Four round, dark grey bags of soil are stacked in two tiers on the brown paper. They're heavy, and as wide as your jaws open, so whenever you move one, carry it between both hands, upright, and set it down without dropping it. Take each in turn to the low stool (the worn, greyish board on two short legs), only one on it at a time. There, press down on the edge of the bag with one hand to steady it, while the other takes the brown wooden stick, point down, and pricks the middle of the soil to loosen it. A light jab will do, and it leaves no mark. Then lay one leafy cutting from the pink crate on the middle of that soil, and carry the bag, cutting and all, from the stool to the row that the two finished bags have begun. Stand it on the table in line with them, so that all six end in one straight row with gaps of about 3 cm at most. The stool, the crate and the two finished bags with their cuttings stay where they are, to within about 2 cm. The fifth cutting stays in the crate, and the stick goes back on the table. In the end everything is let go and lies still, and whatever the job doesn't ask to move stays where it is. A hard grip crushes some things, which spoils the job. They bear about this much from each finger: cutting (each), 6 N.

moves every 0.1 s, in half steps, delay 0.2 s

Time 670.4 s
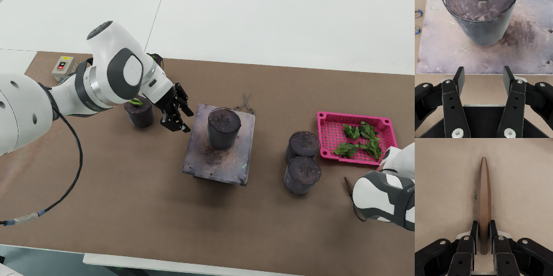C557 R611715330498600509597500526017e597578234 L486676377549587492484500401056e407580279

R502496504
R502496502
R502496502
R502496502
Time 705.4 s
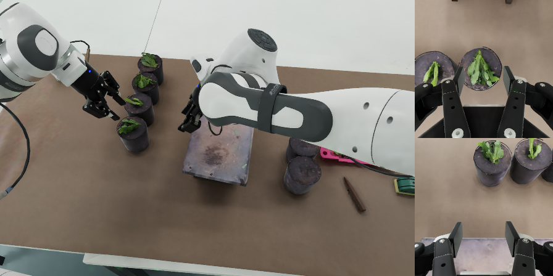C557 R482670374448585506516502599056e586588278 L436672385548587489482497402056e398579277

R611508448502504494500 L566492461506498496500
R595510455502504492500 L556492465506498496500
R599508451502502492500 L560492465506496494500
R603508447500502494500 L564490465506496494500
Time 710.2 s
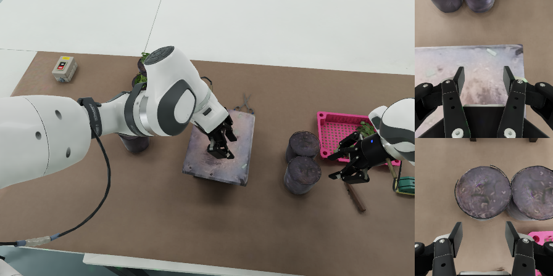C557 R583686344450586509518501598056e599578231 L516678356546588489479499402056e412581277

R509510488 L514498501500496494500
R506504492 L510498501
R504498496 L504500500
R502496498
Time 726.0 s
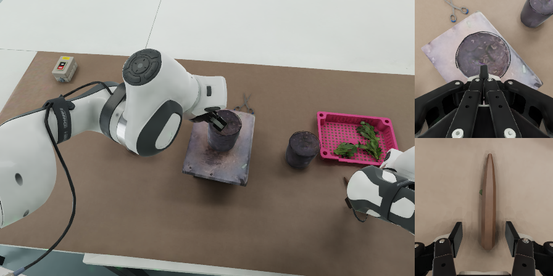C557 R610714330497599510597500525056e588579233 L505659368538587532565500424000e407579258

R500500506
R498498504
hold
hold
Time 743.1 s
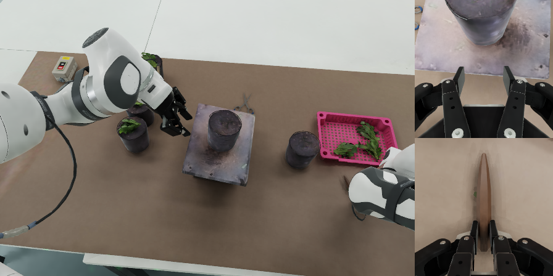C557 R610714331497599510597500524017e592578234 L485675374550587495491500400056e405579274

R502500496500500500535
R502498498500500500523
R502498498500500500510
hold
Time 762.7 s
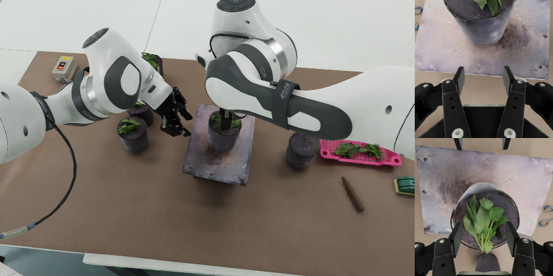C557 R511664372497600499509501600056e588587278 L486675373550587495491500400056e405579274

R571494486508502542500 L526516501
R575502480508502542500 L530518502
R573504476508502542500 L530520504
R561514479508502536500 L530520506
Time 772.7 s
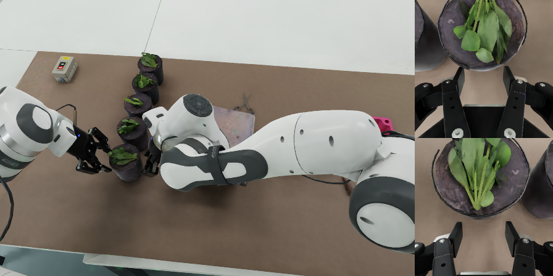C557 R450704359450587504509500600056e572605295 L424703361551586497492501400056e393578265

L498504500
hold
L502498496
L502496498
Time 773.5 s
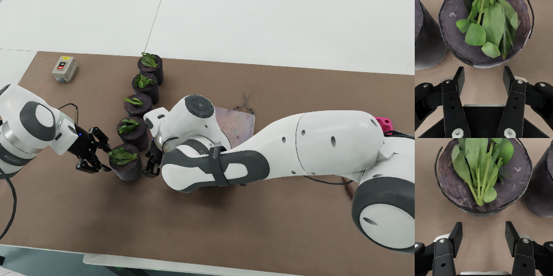C557 R451704358450587504508500600056e573604295 L424704361550587495491499400056e393578267

L502496498
L502496498
R504476500 L496480498
R512454501 L490464499
R522410499 L482432499
R532376498 L476406499
R538352496498502496500 L478384499
R538342496 L480372497
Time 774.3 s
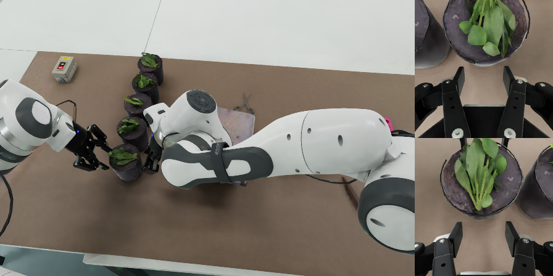C557 R451694359448586504509500600056e575601292 L422699362549587494489499401056e392578263

R556378499 L492382496
R574418504 L502398496502498500500
R592454511500502496500 L510412497
R574484508 L508444496
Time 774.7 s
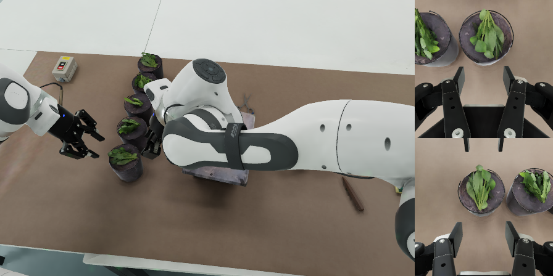C557 R457673359449586505510500600056e581593284 L420681362550586495490500401056e389579255

R580500506 L526462499500500502500
R584504502 L544474502
R596504503500502496500 L560476505500502502500
R584500502 L556478507
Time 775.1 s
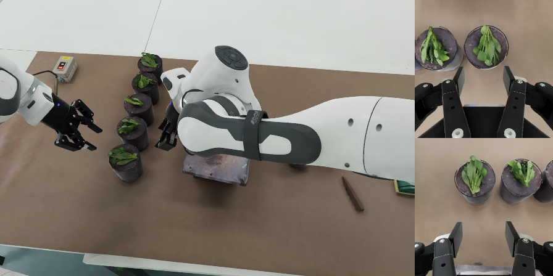C557 R468671362449586505510501599056e585589279 L423674362550587495490500401056e389579251

R588498503500504494500 L564484509
R592496501 L569490512
R600496503 L579494516
R584496502 L569498518500498496500
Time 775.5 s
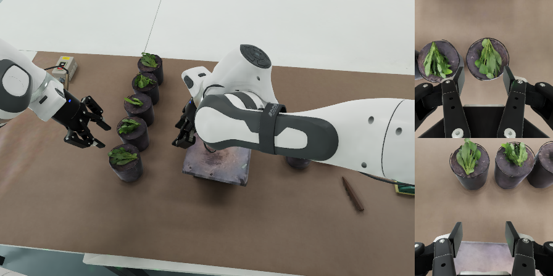C557 R478672364449586505511501599056e588586276 L429671362548587493488499401056e390579251

R586496503 L575500524500498494500
R588494501 L579504528500498494500
R596494503500502496500 L588506533500498494500
R582494502 L576508532500496494500
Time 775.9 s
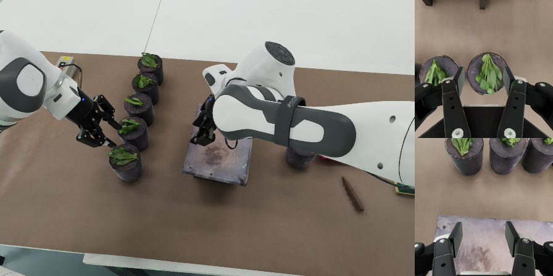C557 R491672366449586505512501599056e591583270 L439670362547588493486499401056e390579252

R586494503 L578508532500496494500
R588492503 L580508532498496494500
R600492505502502496500 L588508533498496494500
R582490504 L575508530
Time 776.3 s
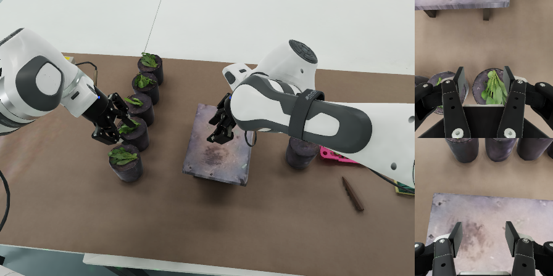C557 R502672367449586505512501599056e592582265 L447670364548588493485500401056e392579255

R586490505 L578508530
R586490503500504498500 L582508532500498494500
R596490505 L590508533
R580490502 L577508528
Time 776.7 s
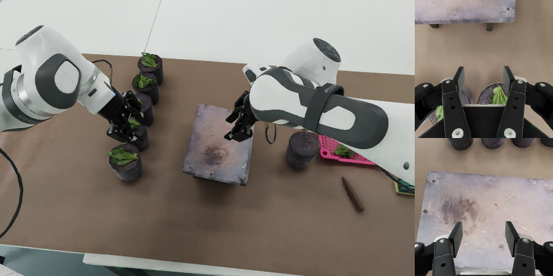C557 R514673369450586506513500599056e592580261 L456670365547588492485499401056e394578259

R582490502 L579510528498496496500
R584488500 L582508530498496494500
R594488501 L592508531498496494500
R578488500 L579508528498496494500
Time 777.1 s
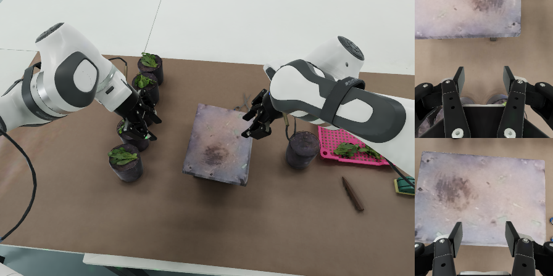C557 R526673371450586507514501599056e593580259 L465670367547588492484500401056e396578263

R580488496 L581512528498496494500
R583488492500502498500 L585512529498496494500
R593488491 L593510529498498492500
R577488490 L579510526498498492500
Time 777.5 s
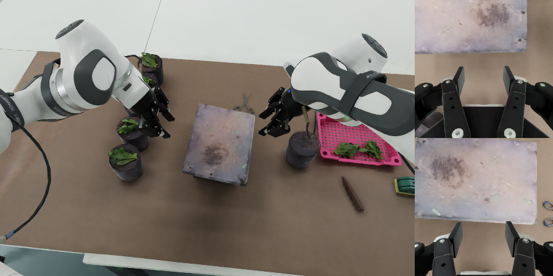C557 R539673373450586507515501599056e594579257 L475670369546588492483500401056e400578268

R579486486 L581512528498496492500
R581486484500502498500 L585514529498496494500
R591488481 L593516529496496494500
R575488482 L581514524496496494500
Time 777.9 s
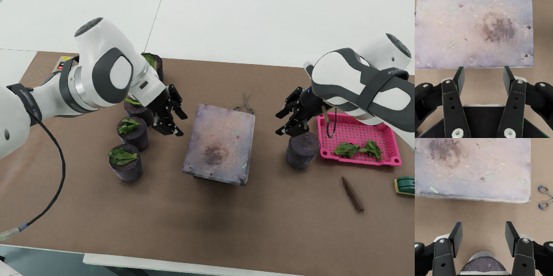C557 R551673373450587508515500599056e595579254 L483670371547588492482500402056e403579272

R577488478 L583518526496496494500
R579486476500502500500 L585520529498496492500
R590486473 L593520529498498492500
R573486476 L579518524498498492500
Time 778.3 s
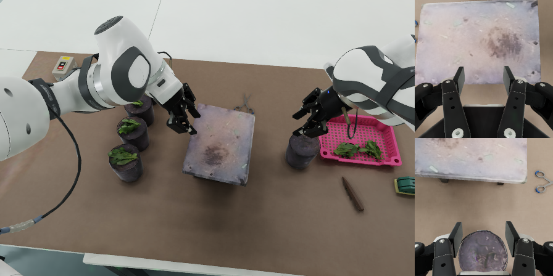C557 R562674372451587508516500599056e595578252 L492671372546588491481500402056e406580276

R575490474 L583520524496496494500
R577496474498502500500 L585522527496496494500
R588500471 L593524527496496494500
R572498474 L579524524498498494500
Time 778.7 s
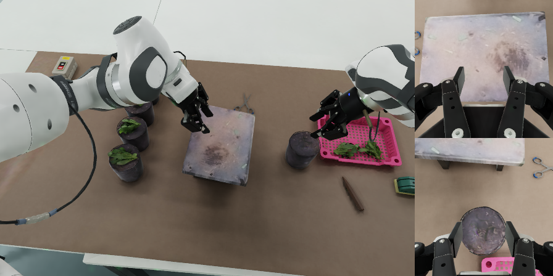C557 R575674369451586509517500599056e596578250 L502672374547588491481500402056e411581281

R559518477 L575526526498498494500
R543532480498502498500 L567526526498498494500
R535542482 L563522523498496496500
R533544488 L559522521498496496500
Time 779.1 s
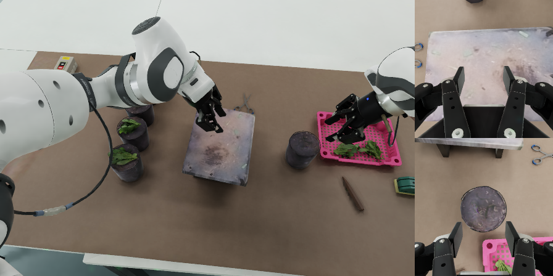C557 R584676367450586509518500598056e597578250 L510673375547588490480500402056e414583285

R530538494 L555520521
R522524499 L541520518
R516522505 L535520518
R512520507 L531518518
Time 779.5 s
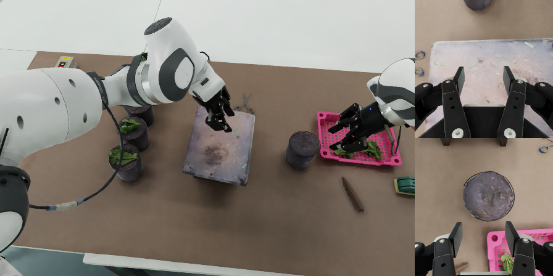C557 R587682364451587508519501598056e597578250 L516674376548587490480500402056e417585289

R510520507 L529518518
R508522506 L529518518
R506520508 L529520516
R504520508 L531520516
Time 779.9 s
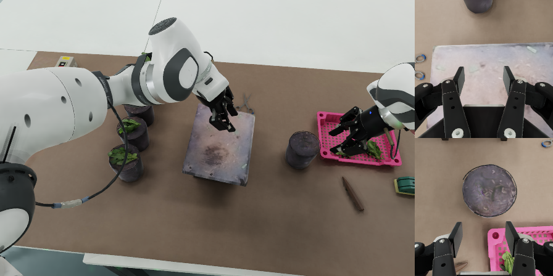C557 R588685364451587508519501598056e598578251 L518675377548587490480500402056e418586290

R504518508 L529520516
R502512508 L525518515
R502506508 L521518515
R500502508 L517518515
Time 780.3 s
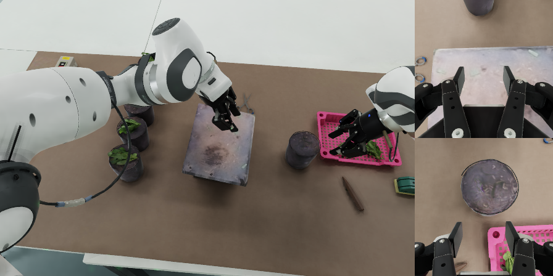C557 R589688364451587508519501598056e598578253 L520675377548587490480500402056e419586291

R500502508 L515518515
R500500508 L513516513
R500500506 L509510511
R498500506 L504504506
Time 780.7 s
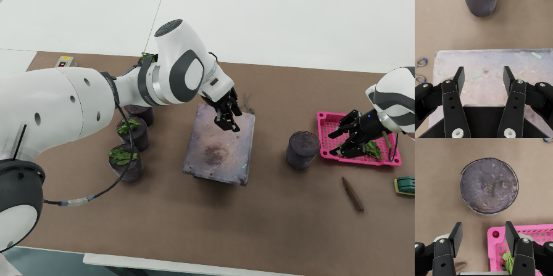C557 R589688364451587509519501598056e599578253 L522677378549587490481500402056e420587292

R498498506 L498498504
R498498506 L496496502
R500498504 L494496500
R502498504 L496498496
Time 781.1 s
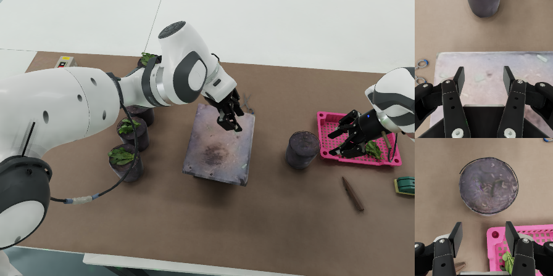C557 R589688365451587509519501598056e599578254 L523678379549587491481500402056e421588293

L496498496
L496498494
L496498496
L496498496
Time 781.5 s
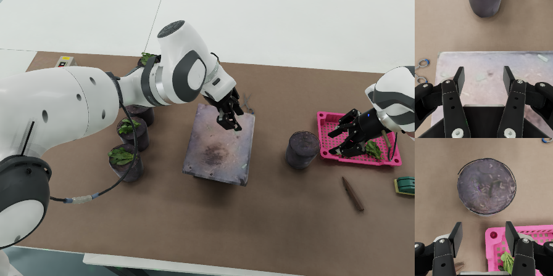C557 R589688365451587509519501598056e599578254 L523678379549587491482500402056e421588294

L496498496
L496498496
L496498496
L496498496
L496498496
L525496489
L555494483
L553494487
L573498490
L586504495
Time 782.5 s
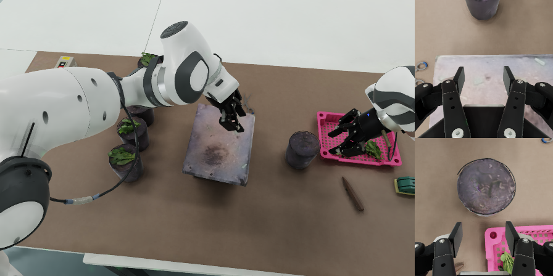C557 R589688365451587509519501598056e599578254 L526676376549587490481499402056e422588293

L602510497
L586514505
R498502498 L590526509
R498506498 L594538509
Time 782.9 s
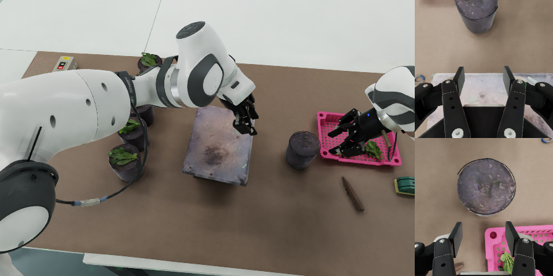C557 R589688365451587509519501598056e599578254 L535675373548587490480499402056e424589294

R498510498 L600542507
R496520498 L596562505
R496532498 L586578507
R496540500 L576592508
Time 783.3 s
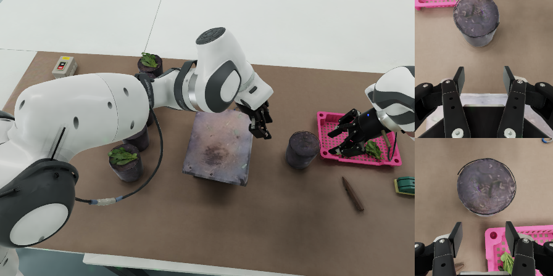C557 R589688365451587509519501598056e600578254 L545678371548587489480499402056e430593297

R492554502 L561600511
R490564503 L553604513
R488564503 L545594512
R480562503 L546582510
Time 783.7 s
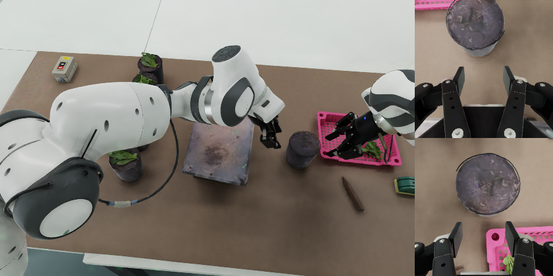C557 R588694365450587507519502598056e601579258 L553692370548587489481498402056e436599302

R474560505 L548572509
R468544506 L554552507
R462530506 L558538505
R460516508 L562524505
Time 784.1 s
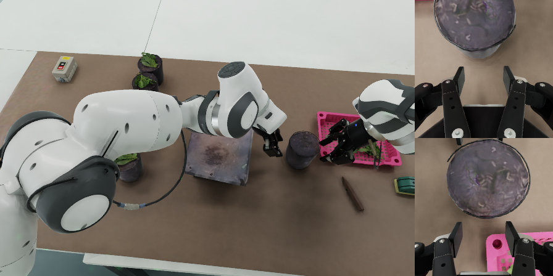C557 R585702366450586507519503598056e602580262 L557702370548587489482498402056e440604305

R460508508 L562518505
R460506506 L560516507
R454504506 L560516505
R456486502 L556496499
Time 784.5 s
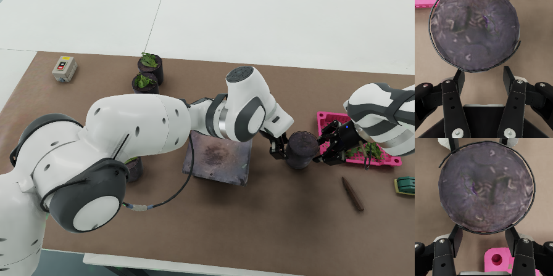C557 R582704367451587508518501598056e603580264 L561703370548587490481499402056e443607306

R458466502 L552476495
R460430500 L549440491
R460392500 L547406490
R460356500 L545370488
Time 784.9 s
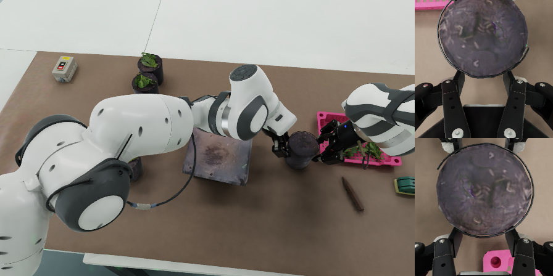C557 R581703368451587508518501598056e602580263 L562702371547588491482499402056e443608306

R460334496 L543346484500500494500
R442330493 L523342481500500494500
R424336492 L505348480500500494500
R400372493 L481384483500500494500
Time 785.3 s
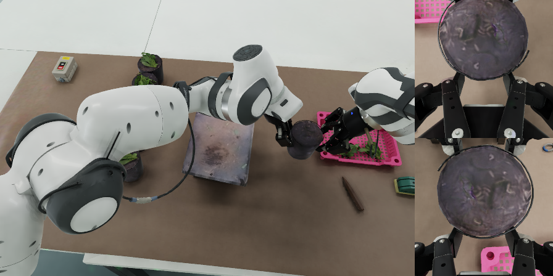C557 R580685369451587509519500598056e599579255 L562684372546588490481499402056e440604304

R384404496 L465414484498500494500
R370430497 L451440485498500494500
R390454494 L471464482498500492500
R386466494 L467476480501500490500
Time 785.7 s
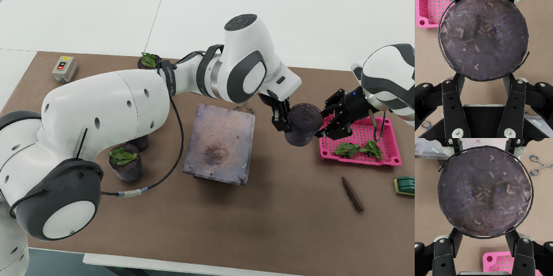C557 R573671369451587510520500598056e595578248 L555670373545589490481499402056e435598300

R382474494 L461482480499500488500
R370478497 L449486483499500486500
R386478500 L465484484499500486500
R380478504 L461484486501500486500
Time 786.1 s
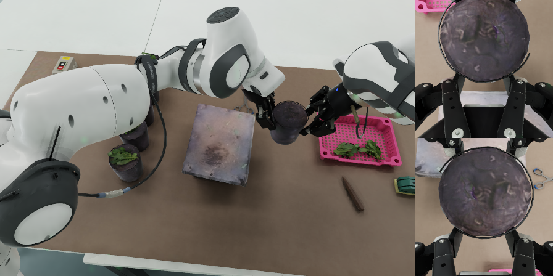C557 R562668369452587509519501598056e594578248 L544668373543590490481499402056e429593297

R378480505 L459482488501498484500
R367480507 L448482491501498484500
R385482508 L466482490501498484500
R381482508 L464480492501498484500
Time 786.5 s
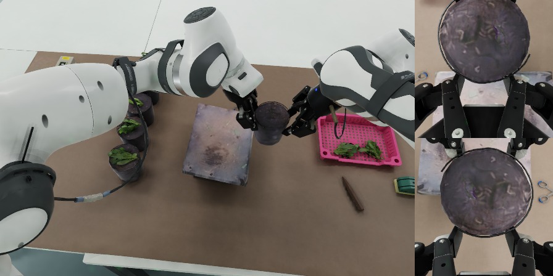C557 R548668369452587509519501598056e593578248 L530668373543590489480498402056e422588292

R379482510 L460478492501498484500
R369482511 L450478493501498484500
R385480510 L466478492501498484500
R381482508 L462476490501498486500
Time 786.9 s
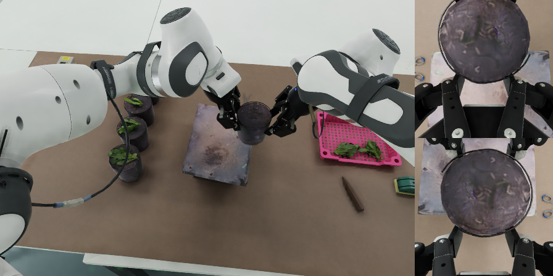C557 R536668369452588509519501598056e592579251 L518669374543590490480498402056e417585288

R377482507 L458476490499498486500
R367482509 L449476489499500484500
R389482508 L470474490499500484500
R407506507 L489498489501500484500
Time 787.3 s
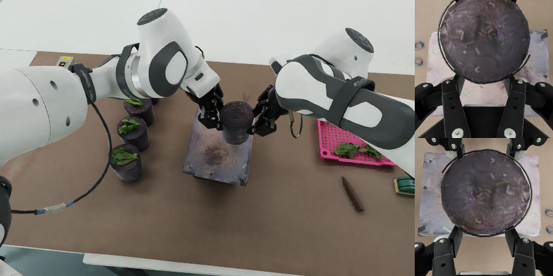C557 R526668370453588508519501598056e592579255 L508669374543590490481499402056e413583284

R428530506 L509522488501498484500
R444544505 L525534487501500484500
R452548505 L533538490501500484500
R460542506504502502500 L541530490501500486500
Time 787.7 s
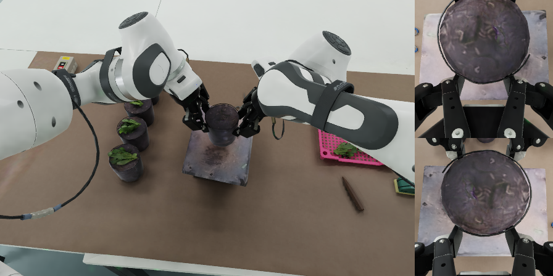C557 R518671370452588507518502598056e592580259 L499673374543590490481498402056e411581282

R466534508506502502500 L546524494501500484500
R476524501506502502500 L536518494499500486500
R486518495 L524516493499502488500
R492510492 L512514495497502490500
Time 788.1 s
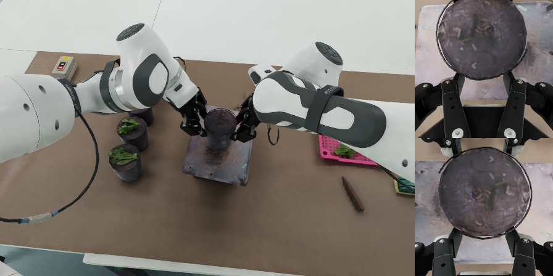C557 R517678371452587507520502598056e593581263 L498678374545589492482500402056e410581282

R499504490 L504512496497502490500
R505504490 L498512496497502490500
R511504489 L494512498496502492500
R517504487 L492510498498502492500
